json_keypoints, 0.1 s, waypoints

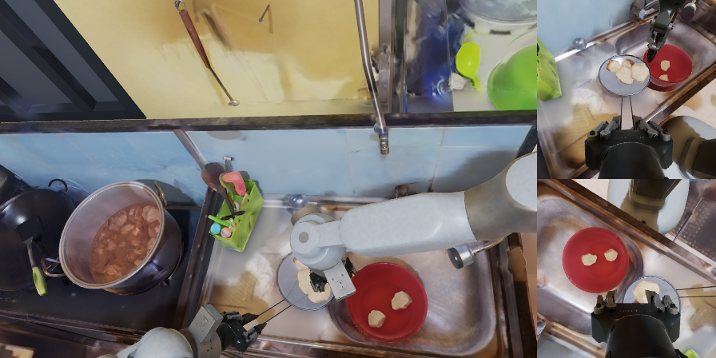R 416 -53 215, 1 1 -100, -17 98 0, 57. L 375 139 223, 29 -42 -86, -82 -58 0, 26. Camera 148 -70 1158, 54 10 -84, -18 -95 -24
{"right": {"points": [415.0, -53.8, 335.4, 422.5, -91.3, 215.3, 409.1, -15.0, 215.6]}, "left": {"points": [340.3, 188.7, 326.1, 356.6, 125.4, 222.9, 394.3, 151.9, 222.8]}}

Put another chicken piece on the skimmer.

{"right": {"points": [385.4, -90.0, 298.7, 381.2, -127.4, 178.5, 389.7, -51.3, 179.0]}, "left": {"points": [340.6, 189.1, 326.3, 367.6, 133.1, 223.2, 383.9, 144.6, 223.1]}}
